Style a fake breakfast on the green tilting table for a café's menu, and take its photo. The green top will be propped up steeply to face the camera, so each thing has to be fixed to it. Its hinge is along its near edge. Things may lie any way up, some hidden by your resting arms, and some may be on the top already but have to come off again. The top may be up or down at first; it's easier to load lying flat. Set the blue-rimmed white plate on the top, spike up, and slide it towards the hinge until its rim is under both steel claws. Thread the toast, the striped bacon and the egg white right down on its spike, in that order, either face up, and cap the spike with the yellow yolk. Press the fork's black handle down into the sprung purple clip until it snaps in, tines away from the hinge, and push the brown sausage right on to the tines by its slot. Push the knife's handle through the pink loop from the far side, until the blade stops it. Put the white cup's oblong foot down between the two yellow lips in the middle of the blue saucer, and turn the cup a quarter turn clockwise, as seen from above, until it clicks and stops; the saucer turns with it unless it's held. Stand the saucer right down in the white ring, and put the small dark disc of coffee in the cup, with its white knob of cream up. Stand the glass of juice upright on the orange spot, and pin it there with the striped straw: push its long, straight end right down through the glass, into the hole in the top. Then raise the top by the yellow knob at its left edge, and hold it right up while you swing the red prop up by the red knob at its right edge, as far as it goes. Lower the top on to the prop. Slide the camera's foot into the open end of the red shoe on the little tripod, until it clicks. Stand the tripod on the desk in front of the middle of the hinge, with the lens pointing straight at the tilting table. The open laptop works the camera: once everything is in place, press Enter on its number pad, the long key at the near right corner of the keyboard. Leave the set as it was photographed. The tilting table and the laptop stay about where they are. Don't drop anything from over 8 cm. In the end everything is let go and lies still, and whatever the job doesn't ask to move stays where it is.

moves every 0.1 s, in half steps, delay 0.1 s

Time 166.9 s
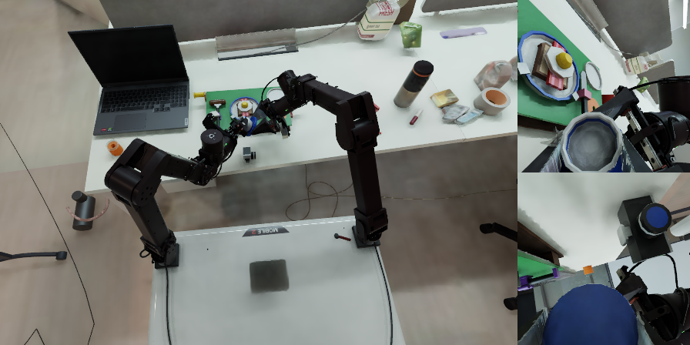C562 R492700400418551474510468406070 L483696401543520588551414495046

R503496488494498501490 L507496495504506500490
R501496490494498501490 L506496497
R503496490494498501490 L506496497
R501496492494500501490 L504496496
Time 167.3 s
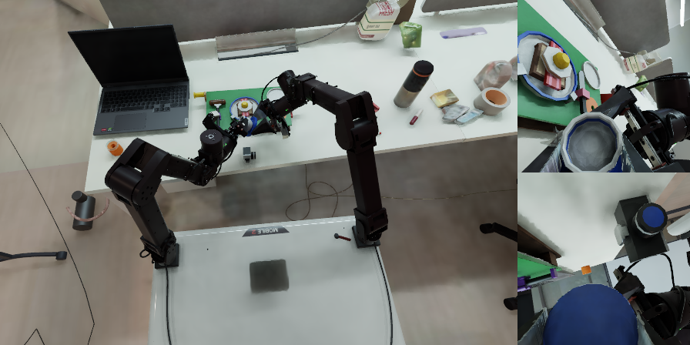C562 R492700400418551473510467406070 L484696401544520587551414494046

R499496494 L502498498
R498498496
R498496498
R498496496
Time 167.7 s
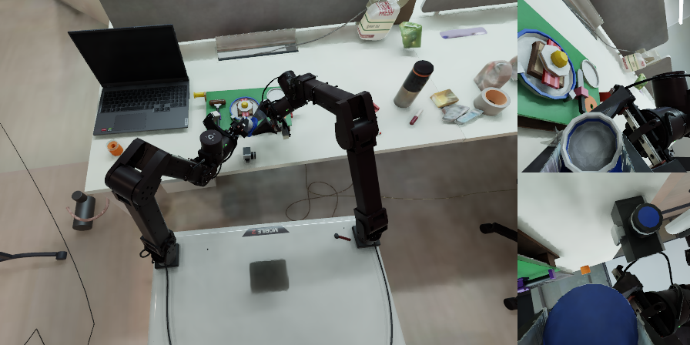C562 R492700399418550473510466407070 L484696400545519587551414493046

R498496498
R498498498
R498498498
R498496498
R498496498
R498498498
R498498498
R498498498
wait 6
R498498498498496502490 L500498500502502498490
R500498498496496502490 L500500498504504498490
R500502496494496501490 L502502498
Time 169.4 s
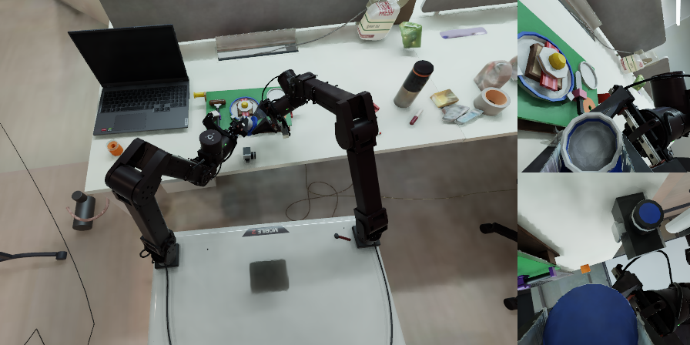C562 R492700400418550473511467406070 L483695401545517588550414491046

R501502494492498501490 L504504496
R501500494494498501490 L504502496
R503500494494500501490 L504502496
R503500494494500501490 L504500496
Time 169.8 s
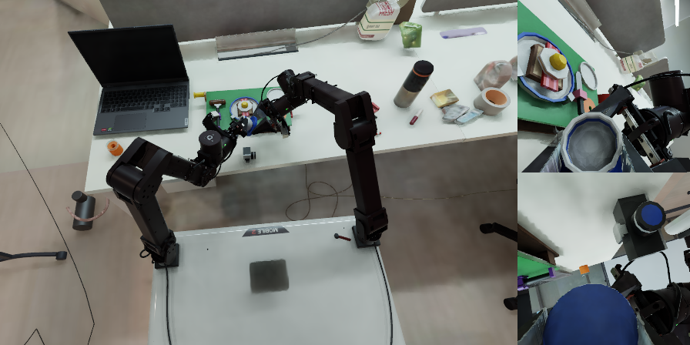C562 R492700400418550472512467406070 L483696401545517587550414491046

R501498494494500501490 L504500496
R500496496494500501490 L504498496
R500496496494500501490 L504498498
R500496496
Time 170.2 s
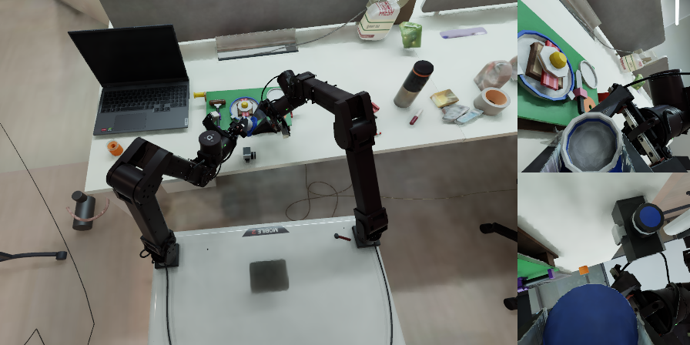C562 R492700400418550471512466407070 L484696401546518587550414491046

R500496496
R498496498
R498496498
hold
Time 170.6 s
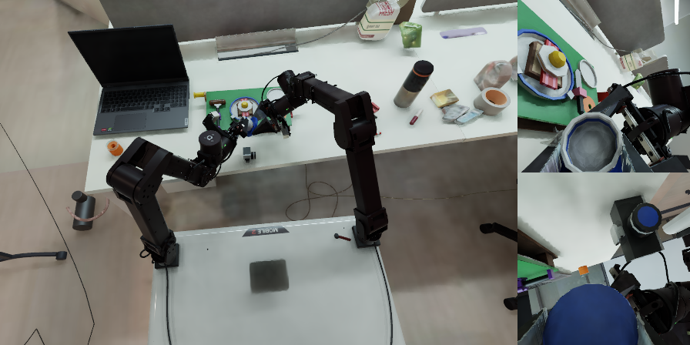C562 R492700399418550471512465407070 L484696401546518587550414491046

hold
hold
hold
R498498498498500502514
R498498498498500502513
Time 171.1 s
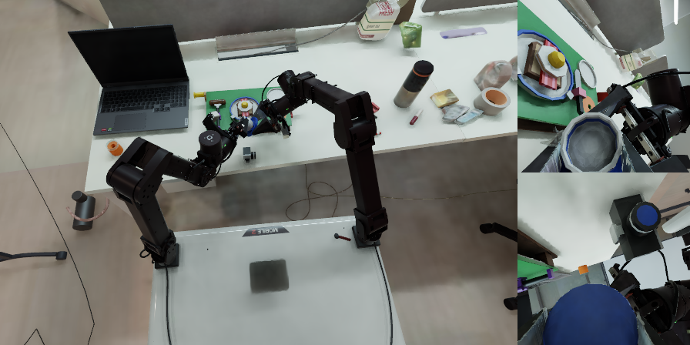C562 R492700399418548470512463408072 L484695401547517586550414489046

R519492508502498500510
R546504536519500488500 L479510510494486499490
R560508541528500485500 L477510509494484499490
R562514541532496484500 L483508508494488499490
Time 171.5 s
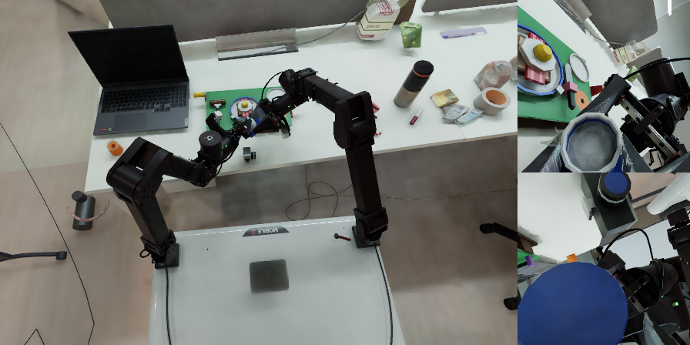C562 R494693398415540465517458411082 L486695400550516585550414487046

R558522539542488483500 L487504505498492500490
R556532535553480480500 L496502502
R558540537557476476500
R562542539559476475500
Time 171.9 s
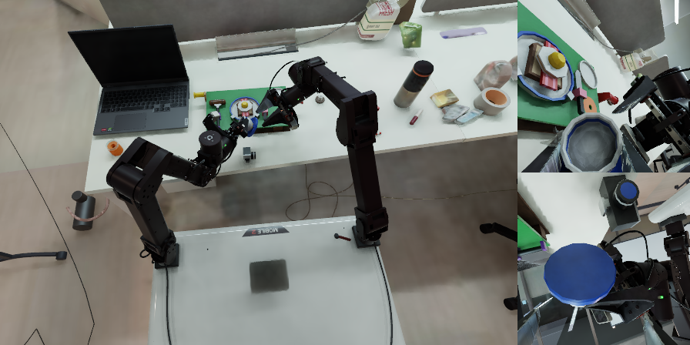C562 R500689402417545466524474406082 L484695401546517587551414490046

R564544542559474475495
R565544544560474473495
R567548544558472472493
R567546544558472472495
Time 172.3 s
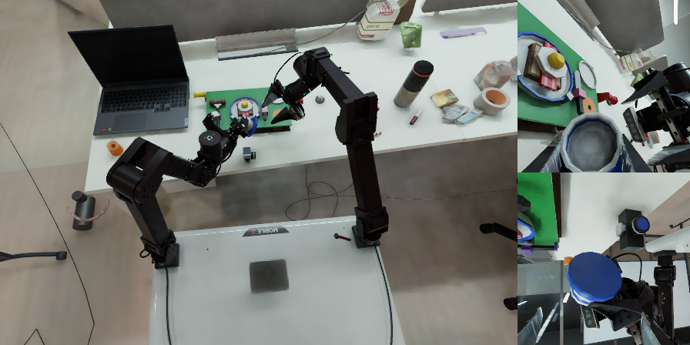C562 R506689407423556469536498407076 L484695401546517587550414490046

R569548546556472470494 L505490505501504508490
R571546548556472468500 L511480513504506517490
R573546549556472468494 L520474533507510527490
R575544551556472468495 L529478548508512535490
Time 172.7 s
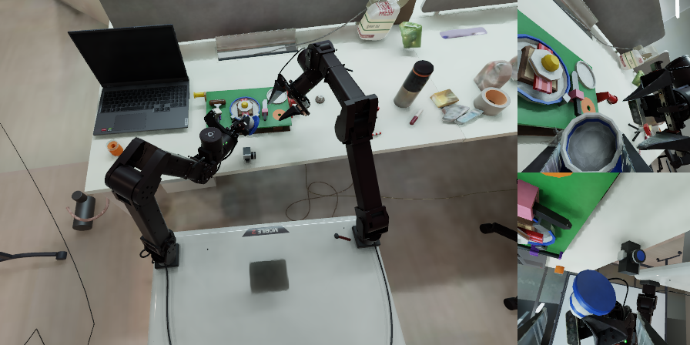C562 R512691412430567473549517415068 L486692404548519586556419486046

R576544553556472468494 L534490554508512539490
R578542555556472468500 L536504555506512539490
R578540557558472468494 L538506555506512537490
R580536560558472466500 L538502557506512535490
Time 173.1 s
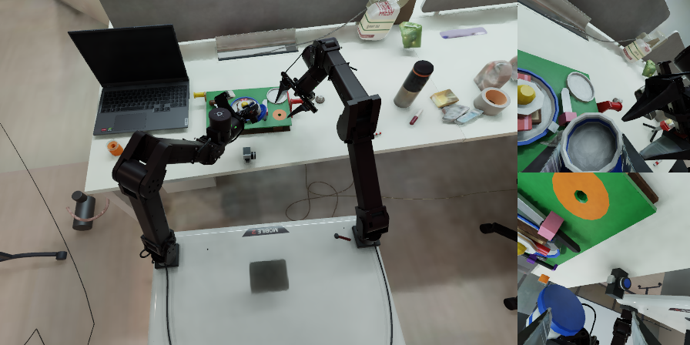C562 R518693416438575479562532428061 L492689416549525583571434477046

R579530564560472467494 L538502557506512535490
R581528564558472466500 L540504557506512535490
R583526566558472466494 L540504555506512535490
R583524566558474466500 L540504555506512535490
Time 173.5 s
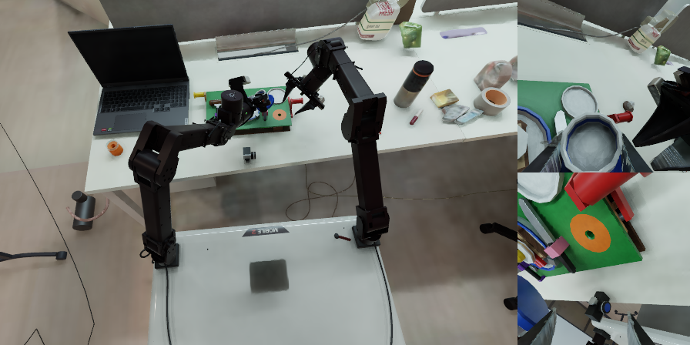C562 R524695420445583489574543448054 L500689428550531581581450469046

R583522568558474464494 L534504550506510531490
R584520570560474465500 L527506543507508529490
R584518570558474464494 L519506530503506523490
R584516572558474464500 L513504524502504518490
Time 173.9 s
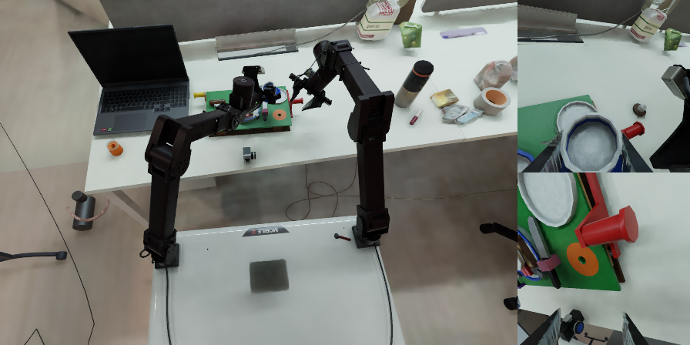C562 R530697425450587501583548473046 L505689437549536579586465462046

R584514570556476464500 L512502519502504514490
R584512570556478464500 L512504518502504514490
R581508568552482466500 L512504518502502514490
R575506563546486467500 L512504518504502515490
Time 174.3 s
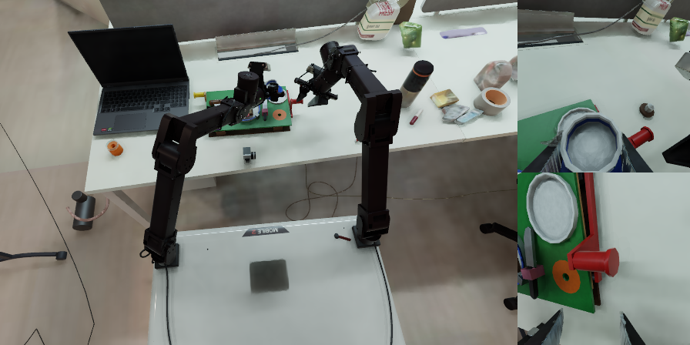C562 R536699429453587514588547497044 L508690442548539578587472460046

R571506561542488469500 L512504518504504515490
R570504558540490468500 L510504519503504512490
R570504556540490468500 L510506517503504512490
R572502555540492466500 L510506517502502514490
